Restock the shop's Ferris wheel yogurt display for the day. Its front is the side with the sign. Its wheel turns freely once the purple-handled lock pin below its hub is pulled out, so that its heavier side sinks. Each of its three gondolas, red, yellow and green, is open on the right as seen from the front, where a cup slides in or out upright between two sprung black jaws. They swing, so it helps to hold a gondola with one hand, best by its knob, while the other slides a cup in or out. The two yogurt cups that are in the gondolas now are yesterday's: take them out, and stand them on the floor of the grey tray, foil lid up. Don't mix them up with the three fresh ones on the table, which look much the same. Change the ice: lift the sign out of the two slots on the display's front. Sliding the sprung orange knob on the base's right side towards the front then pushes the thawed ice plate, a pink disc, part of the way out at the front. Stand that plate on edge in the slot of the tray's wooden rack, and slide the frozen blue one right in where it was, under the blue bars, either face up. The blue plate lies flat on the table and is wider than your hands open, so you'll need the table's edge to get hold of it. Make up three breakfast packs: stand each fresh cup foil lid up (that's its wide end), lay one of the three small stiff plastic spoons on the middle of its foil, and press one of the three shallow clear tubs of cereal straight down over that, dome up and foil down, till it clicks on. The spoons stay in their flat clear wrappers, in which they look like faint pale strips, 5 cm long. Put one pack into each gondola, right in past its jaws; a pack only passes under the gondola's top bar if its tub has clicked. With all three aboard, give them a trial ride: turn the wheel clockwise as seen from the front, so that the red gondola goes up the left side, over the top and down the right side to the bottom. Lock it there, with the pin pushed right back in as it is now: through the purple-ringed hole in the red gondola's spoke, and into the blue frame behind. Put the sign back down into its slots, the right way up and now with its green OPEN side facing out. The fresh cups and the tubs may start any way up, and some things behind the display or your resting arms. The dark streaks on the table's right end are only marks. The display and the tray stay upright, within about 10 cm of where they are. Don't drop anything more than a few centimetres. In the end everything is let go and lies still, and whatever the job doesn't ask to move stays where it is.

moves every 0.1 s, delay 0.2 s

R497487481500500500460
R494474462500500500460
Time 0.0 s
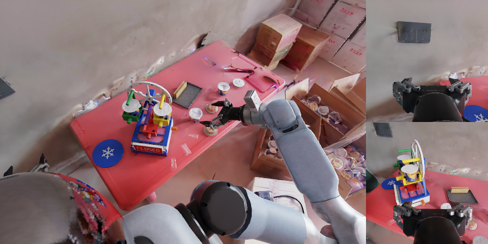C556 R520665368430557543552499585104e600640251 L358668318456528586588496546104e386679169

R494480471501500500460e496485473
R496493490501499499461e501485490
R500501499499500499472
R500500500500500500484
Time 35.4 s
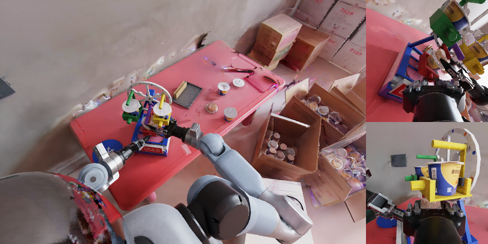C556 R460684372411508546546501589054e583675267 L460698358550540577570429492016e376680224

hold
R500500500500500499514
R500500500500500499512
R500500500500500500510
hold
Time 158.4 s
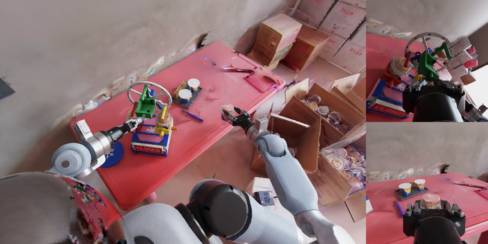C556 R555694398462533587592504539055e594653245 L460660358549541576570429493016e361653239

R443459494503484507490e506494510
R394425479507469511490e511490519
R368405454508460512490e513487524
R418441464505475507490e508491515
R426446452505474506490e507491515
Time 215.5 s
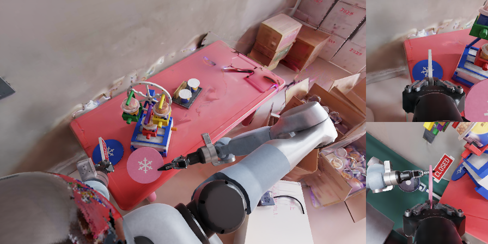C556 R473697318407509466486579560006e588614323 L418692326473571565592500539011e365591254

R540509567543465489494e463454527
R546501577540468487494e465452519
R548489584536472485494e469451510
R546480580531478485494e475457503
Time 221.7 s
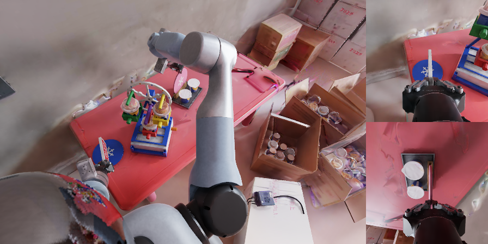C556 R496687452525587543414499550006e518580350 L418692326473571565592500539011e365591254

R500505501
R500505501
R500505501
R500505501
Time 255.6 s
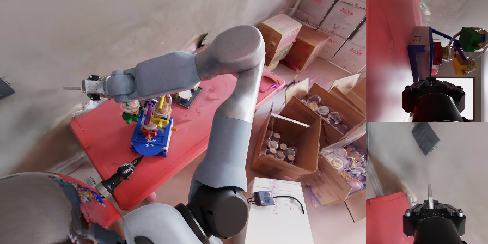C556 R397649387426549545502434575011e536576346 L454707338568501573500400502000e368674207

L501500511
L501500511
L502500510
L500500507
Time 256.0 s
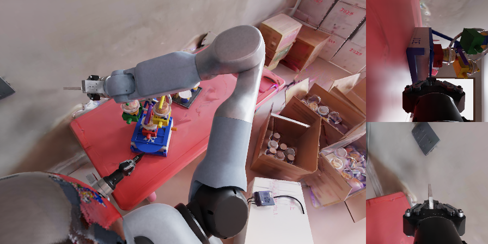C556 R397649387426549545502434575011e536576346 L454707342568501573500400502000e369675211

L500500507
L501500509
L502499511
L501500510
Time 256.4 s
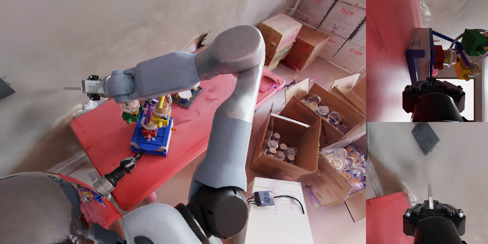C556 R397649387426549545502434575011e536576346 L455707345568501573500400502000e370675213

L501500510
L501500510
L501499509
L500500509
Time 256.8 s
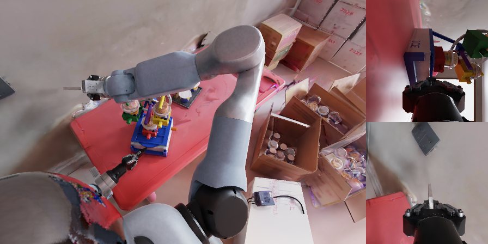C556 R397649387426549545502434575011e536576346 L456707348568501573500400502000e371676216

L501500508
L501500508
L500500506
L499501504
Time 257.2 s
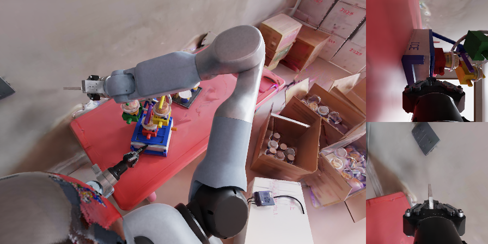C556 R397649387426549545502434575011e536576346 L457707351568501573500400501000e372677219

L498501504
L500500500
L500500500500500500500
hold
hold
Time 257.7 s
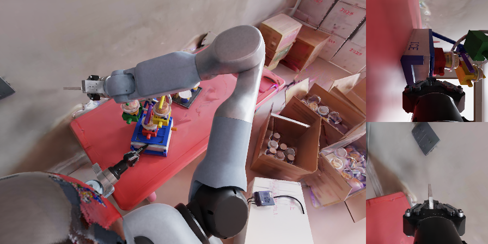C556 R397649387426549545502434575011e536576346 L457706352569501573500400502000e372677220

hold
hold
L498492488
L496483476
L491475465
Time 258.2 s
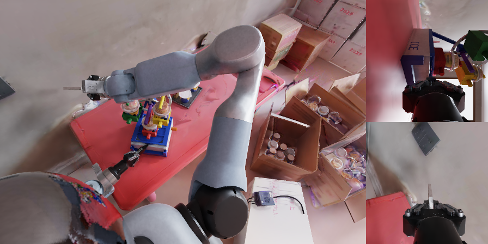C556 R397649387426549545502434575011e536576346 L457706351569501572500400502000e372676218

L489470461
L486470459
L487469459
L487470459
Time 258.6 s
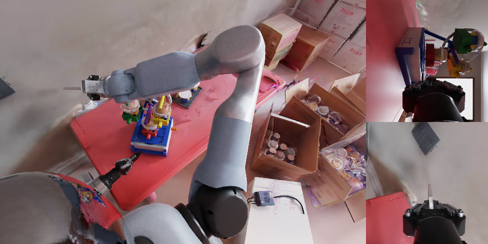C556 R397649387426549545502434575011e536576346 L452698338569501573500400502000e365670206

L487470459
L487469458
L488469458
L488469458
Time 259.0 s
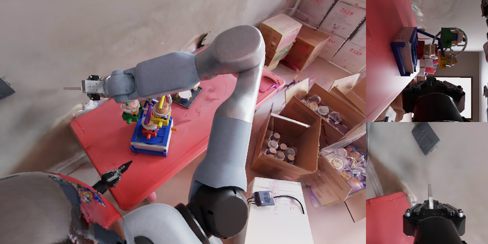C556 R397649387426549545502434575011e536576346 L446687322568502573500400502000e360658189

L488470459
L487470459
L487470459
L494482475
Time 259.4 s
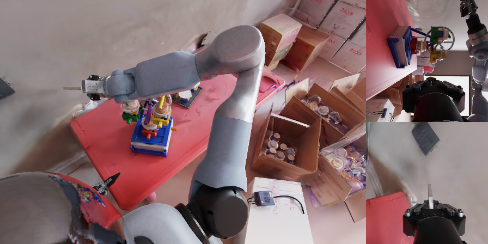C556 R397649387426549545502434575011e536576346 L440676305569501573500400502000e358643174

L500493492
L502498498
L502498499
L502498499
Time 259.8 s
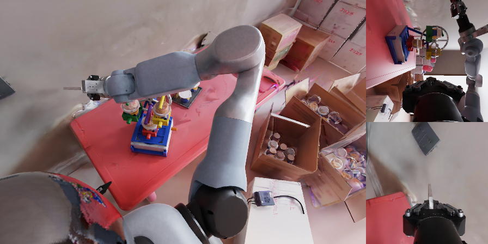C556 R397649387426549545502434575011e536576346 L437670297569501573500400502000e359633165

L502499499
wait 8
R504502497499499501490e506503500
R512507490497496503490e522511499
R524514480493492505490e541522497
R534519467490488507490e556532493
R538518454490485509490e562538486
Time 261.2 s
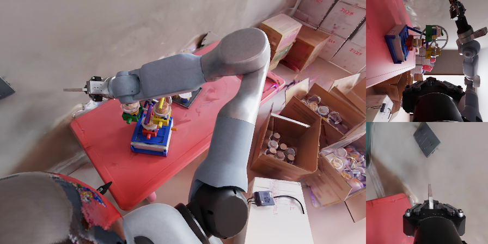C556 R399650384422548540500436577011e542580346 L437670297569501572500400501000e359633165

R537515444491484510490e561541481
R533510442492485509490e553540478
R525506449494488508490e541533479
R515502466497493505490e525521485
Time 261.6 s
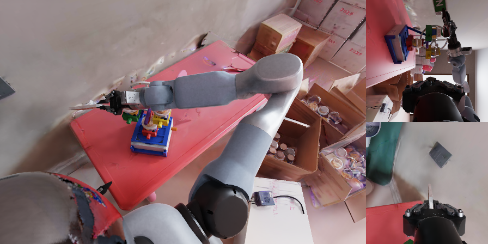C556 R414655366410541517491445583011e565594341 L437670297569501572500400501000e359633165

R507502484498497502490e510508493
R501500495
hold
hold
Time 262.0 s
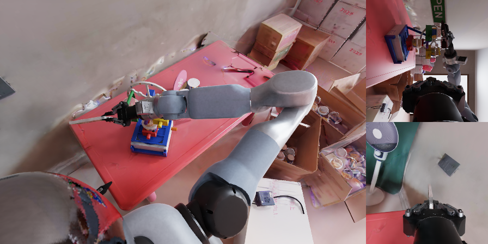C556 R419656355407536507486448584011e575602335 L437670297569501572500400501000e359633165

hold
R506505497498500501490e505505496
R519519488492499505490e517517487
R535534475484499509490e530531475
R545542463479499511490e537538464
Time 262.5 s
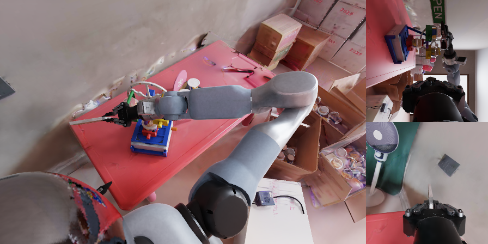C556 R421657354406533506487449585011e577604333 L437670297569501572500400502000e359633165

R546536456479500513490e536537458
R539525459482501513490e529529460
R525514470488501508490e518519471
R509504486495500503490e507509487
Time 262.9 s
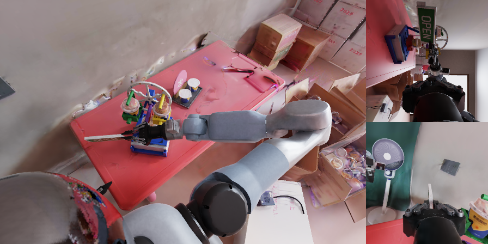C556 R438670340401517498493471596011e589616321 L437670297569501573500400502000e359633165

R501499496
hold
hold
hold
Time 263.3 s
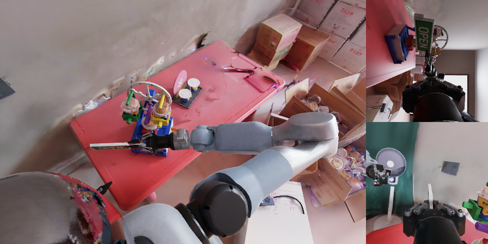C556 R442673334401512497495478597011e594621314 L437670297569501573500400502000e359633165

hold
R507504505500501501490e504504493
R523515515500505501490e513515474
R544532525500510500490e521528450
R559546524499513500490e522535432
R562554514498513499490e516536427
R553552503497511498490e509530434
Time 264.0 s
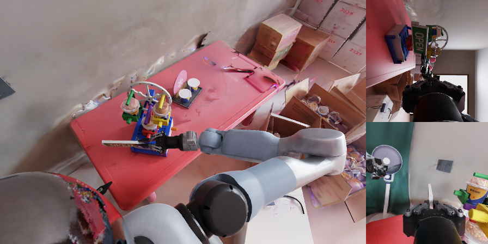C556 R454680340401510505503477597011e598627302 L437670297569501573500400502000e359633165

R534535498497507499490e503519456
R515515498498503500490e500508482
R504504500
hold
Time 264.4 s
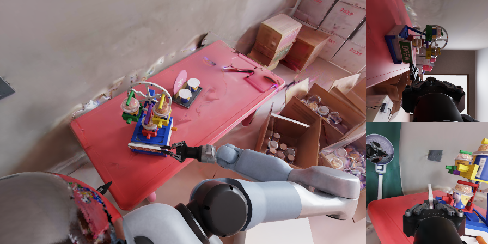C556 R471697342402512517515480597011e602638280 L437670297569501573500400502000e359633165

hold
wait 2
R500501503
R501502506
R502503508e497512495
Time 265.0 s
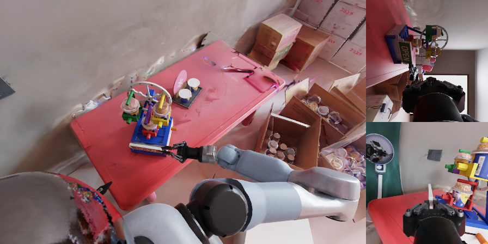C556 R472697342402512517515481597011e602639279 L437670297569501573500400502000e359633165

R502504508e496515491
R501503507
R500503503
R500504500
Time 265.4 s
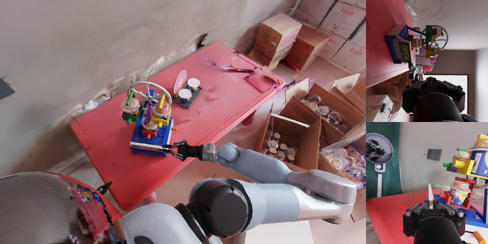C556 R472698344402512517515481597011e601642278 L437670297569501573500400502000e359633165

R501504501e497513488
R501503500499501501490e496515484
R500501501499503501490
R499501499
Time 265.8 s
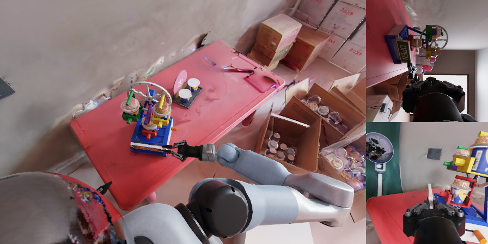C556 R472700344402512517515481597011e601645276 L437670297569501573500400502000e359633165

R499501498499502501490
R501501499e497508489
R503502500499500499490e497507489
R503502500
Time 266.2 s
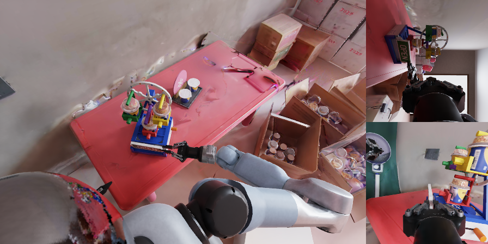C556 R472700345403511520518482597011e600647273 L437670297569501573500400502000e359633165

R503502500
R502503501498500497490
R501503501496500494490
R501504502496499495490
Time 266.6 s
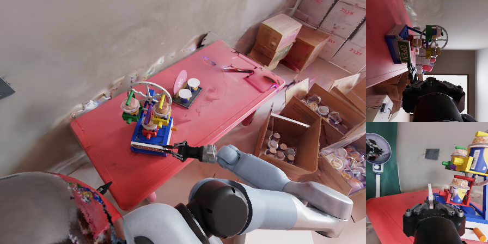C556 R473700344403512519517483597011e600649271 L437670297569501573500400502000e359633165

R502504501495498498490e501498507
R502505502495497498490
R501505502495497498490
R502506502495499499490
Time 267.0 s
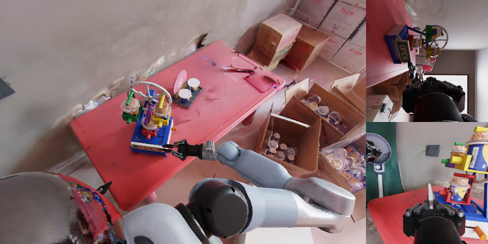C556 R472700345403517516514488598011e600647274 L437670297569501573500400502000e359633165

R502506501495500499490
R501506501494501499490
R501507501494501499490
R502507501494501499490
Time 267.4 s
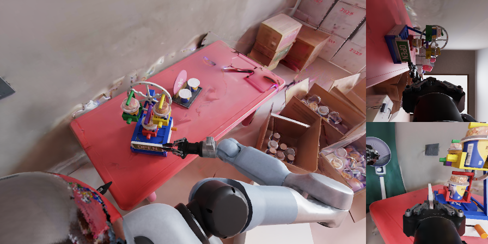C556 R472700346402517514513494599011e600646277 L437670297569501573500400502000e359633165

R502507501495500499490
R502509500497500499490
R502511500
R503512499
